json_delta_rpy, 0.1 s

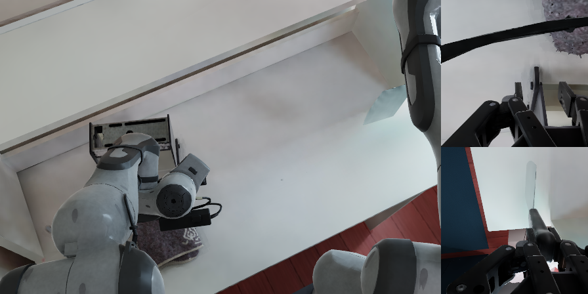R 338 -542 478, -1 -7 -100, 99 -14 0, 19. L 472 -23 68, 42 -15 -89, 32 95 -1, 44. Camera 53 59 1256, 35 -17 -92, -44 -90 0

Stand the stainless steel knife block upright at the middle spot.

{"right": {"grip": 0.00}, "left": {"position": {"x": 0.8, "y": 0.4, "z": -1.8}}}
